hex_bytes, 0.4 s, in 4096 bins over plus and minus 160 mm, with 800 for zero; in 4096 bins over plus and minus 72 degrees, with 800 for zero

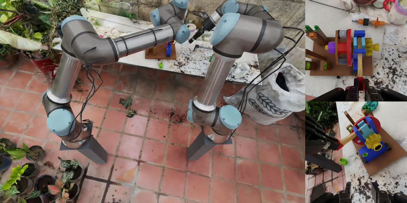R 270 781 911, -64 74 -21, 31 51 80, 39. L 140 761 888, 0 97 23, 100 0 2, 11. Camera 944, 2 87 50, 100 -2 0

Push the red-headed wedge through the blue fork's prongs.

8008008008008008008B087F7FF81B800800800FFF
